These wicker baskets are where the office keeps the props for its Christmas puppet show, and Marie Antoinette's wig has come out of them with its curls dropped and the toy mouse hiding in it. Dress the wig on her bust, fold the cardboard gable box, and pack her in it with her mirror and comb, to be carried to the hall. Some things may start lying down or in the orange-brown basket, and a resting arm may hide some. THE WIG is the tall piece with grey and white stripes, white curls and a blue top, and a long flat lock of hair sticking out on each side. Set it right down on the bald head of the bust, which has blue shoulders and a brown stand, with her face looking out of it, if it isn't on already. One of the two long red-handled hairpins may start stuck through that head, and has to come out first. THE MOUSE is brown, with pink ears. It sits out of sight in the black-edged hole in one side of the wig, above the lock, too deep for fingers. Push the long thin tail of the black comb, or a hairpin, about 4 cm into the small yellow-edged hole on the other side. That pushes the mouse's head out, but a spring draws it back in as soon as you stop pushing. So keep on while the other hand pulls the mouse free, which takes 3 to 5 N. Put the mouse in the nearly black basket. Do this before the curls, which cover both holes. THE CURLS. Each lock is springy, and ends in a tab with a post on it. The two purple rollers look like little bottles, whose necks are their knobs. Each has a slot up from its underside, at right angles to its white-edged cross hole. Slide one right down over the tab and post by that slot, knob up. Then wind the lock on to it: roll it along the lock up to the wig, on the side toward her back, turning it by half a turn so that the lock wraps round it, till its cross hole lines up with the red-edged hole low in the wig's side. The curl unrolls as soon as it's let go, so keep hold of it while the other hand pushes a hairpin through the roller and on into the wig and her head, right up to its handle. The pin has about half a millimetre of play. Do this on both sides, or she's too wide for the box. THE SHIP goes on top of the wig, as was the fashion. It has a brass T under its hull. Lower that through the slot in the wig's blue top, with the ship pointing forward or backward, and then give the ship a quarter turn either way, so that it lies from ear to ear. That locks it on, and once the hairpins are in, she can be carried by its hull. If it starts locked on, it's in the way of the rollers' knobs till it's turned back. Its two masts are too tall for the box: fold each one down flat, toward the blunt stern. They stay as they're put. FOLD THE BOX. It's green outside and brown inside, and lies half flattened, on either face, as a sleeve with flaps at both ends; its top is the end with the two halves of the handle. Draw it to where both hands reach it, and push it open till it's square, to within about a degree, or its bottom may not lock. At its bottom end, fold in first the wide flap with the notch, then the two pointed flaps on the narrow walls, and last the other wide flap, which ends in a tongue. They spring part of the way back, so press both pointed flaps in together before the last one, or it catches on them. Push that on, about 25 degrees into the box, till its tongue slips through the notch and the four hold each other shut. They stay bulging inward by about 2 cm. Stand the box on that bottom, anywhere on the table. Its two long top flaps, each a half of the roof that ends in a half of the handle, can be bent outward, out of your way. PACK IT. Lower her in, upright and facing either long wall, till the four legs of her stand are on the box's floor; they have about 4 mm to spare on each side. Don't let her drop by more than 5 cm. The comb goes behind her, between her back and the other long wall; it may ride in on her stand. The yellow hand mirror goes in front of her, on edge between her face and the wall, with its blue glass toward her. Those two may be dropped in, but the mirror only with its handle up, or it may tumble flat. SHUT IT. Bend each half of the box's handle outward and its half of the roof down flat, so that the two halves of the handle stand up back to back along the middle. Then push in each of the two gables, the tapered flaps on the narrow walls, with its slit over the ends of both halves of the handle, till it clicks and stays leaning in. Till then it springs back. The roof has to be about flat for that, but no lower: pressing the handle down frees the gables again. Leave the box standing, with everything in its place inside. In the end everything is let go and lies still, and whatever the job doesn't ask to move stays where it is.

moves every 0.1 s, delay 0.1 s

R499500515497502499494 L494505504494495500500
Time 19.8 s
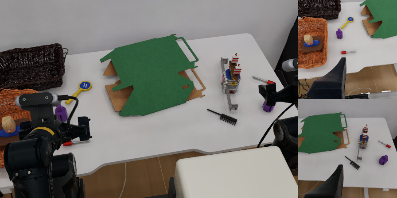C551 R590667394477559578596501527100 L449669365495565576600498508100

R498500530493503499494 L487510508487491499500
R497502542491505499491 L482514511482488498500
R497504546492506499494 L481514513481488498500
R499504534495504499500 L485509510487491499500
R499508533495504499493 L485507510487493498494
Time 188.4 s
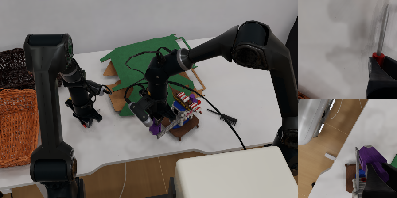C551 R510718402499600500433499574017 L448747419500600499585499448016

L501509504
L501508503
L500509502
L500509502
L500507502
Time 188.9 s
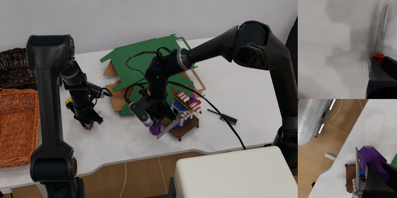C551 R510718402499600500433499574017 L448751419500600499586499449016

L500504503
L500502503
L500501503500499500521
L500500502500499500521
L500500501500499500517
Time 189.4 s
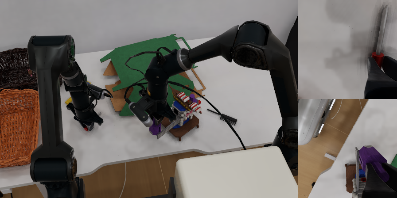C551 R510718402499600500433499574017 L448752420500600499586499449026

hold
hold
hold
hold
hold
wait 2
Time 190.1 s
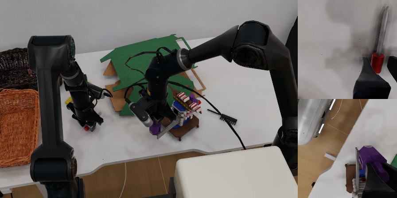C551 R510718402499600500433499574017 L448752420500600499586499449035

hold
R500504501 L500485500
R500507501 L500470500501500501500
R500510500 L500459499
R500513500 L499465496504505503500
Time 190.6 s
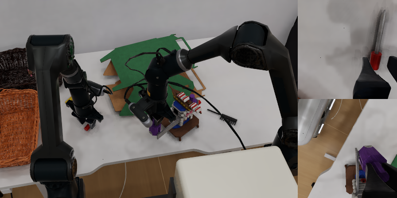C551 R509719403499600500433499574017 L448747421500600501587500451035

R500516500 L497476491507510504500
R501518500 L496490489512514505500
R502519500 L495497491516516504500
R502513500 L496501494520516501500
R502507500 L496502495521515497500
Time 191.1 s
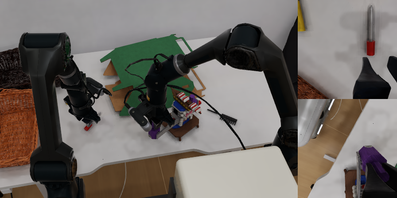C551 R509725403499600500433499574017 L447741418497599513580510441035

R502503500 L494501496521511492500
R502501500 L495501495521507487500
R502501500 L499500495518502482500
R502501500 L500501494515499481500
R502501500 L501501495510499486500
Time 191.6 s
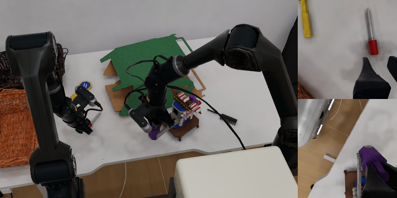C551 R509726403499600500433499574017 L445742416511591539576517438035

R502501500 L502501494508497485500
R502501499 L502501493508495483500
R502501499 L502501491508494481500
R502501499 L503500491507494482500
L504499494505496486500
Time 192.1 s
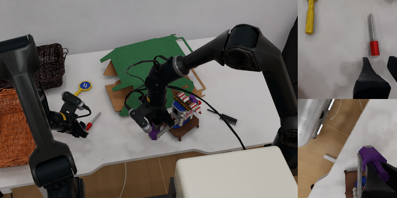C551 R509727403499600500433499574017 L443743415526581552584508446035

L504498495504497489500
L505498495502498493500
L505498496502500496500
L504498496
L504499496
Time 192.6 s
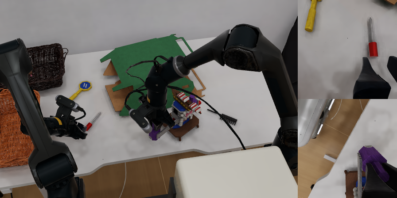C551 R509727403499600500433499574017 L443743415532576556586501450035

L504499496
L504499496
L504498496
L504498496
L504498496
L504498496
L504498496
L504498496
L504498496
L503499497
L502499498
hold
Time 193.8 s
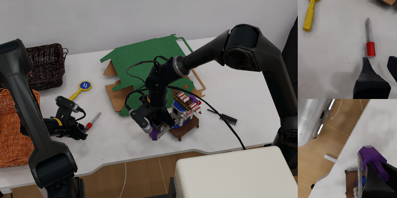C551 R510727403499600500433499574017 L444743414533576556586500449035

hold
L504507504
L506512509
L506515512500501500500
L502510513
L501507514
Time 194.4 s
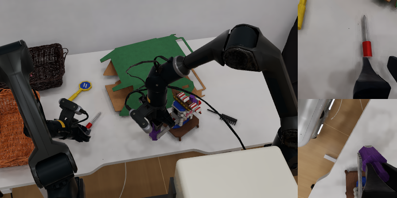C551 R510727403499600500433499574017 L446747414535576555585498448035

L501507513
L502508511
L501506510
L500505510
L500505511
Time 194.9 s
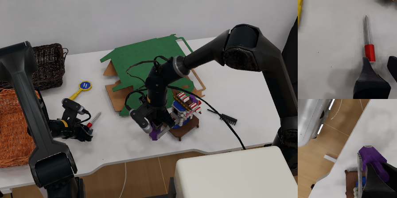C551 R510727403499600500433499574017 L448749416536576554585497448035

L501506512
L501506511
L500504510
L499502508
L499501507
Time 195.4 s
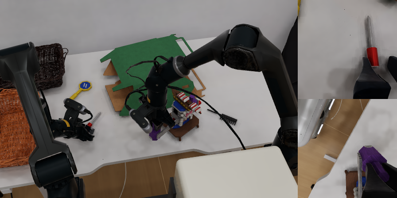C551 R510727403499600500433499574017 L448751418535576554585498448035

L498500506
L498500506501500501464
L498500507502500501464
L498500507502500501478
L498500506501500501484
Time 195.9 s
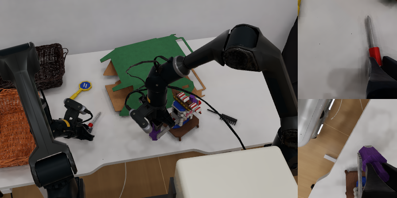C551 R510727403499600500433499574017 L448752418535576554585498448016

L498500506501500501485
L498500506501499501485
L498500506
L498500506
L498500506
L498500506
L498500505
L499500505
L499500504
L499500504
L499500504
L498500504
L499500504
L499500504
L499500504
L499500504
L499500504
L498500503
hold
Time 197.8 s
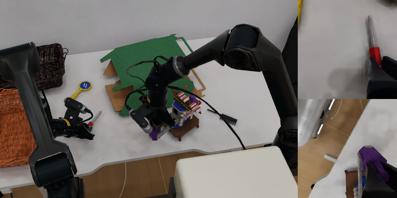C551 R510727403499600500433499574017 L448752419535576555585499448016

hold
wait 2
R500500503500508500490 L500500500500500500514
R499500506500517500490 L500500500500500500511
R499499508499523500490 L500501501500500500508
R498499510499525501490 L501501502
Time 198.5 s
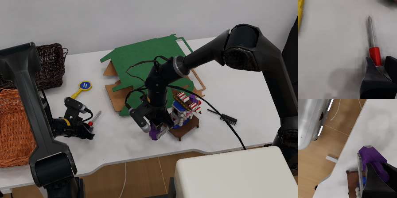C551 R510727403499600500440499580017 L448752420535576555585499448026

R497499511500526501490 L502501503
R498499510499526501490 L503502503
R498500510499526500490 L503502502
R499500510499526500490 L502502500
R499500509499526500490 L501502499499500500474
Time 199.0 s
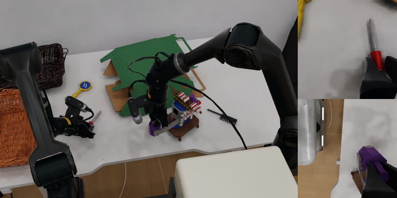C551 R510726407498600501471499596017 L449752421535575556585500447026

R501501509499526500490 L501501499499500500474
R501501509499526500490 L501501499499500500485
R501501509499526500490 L500501498499500500485
R502501509499526500490 L500501498499500500485
R502501508499526500490
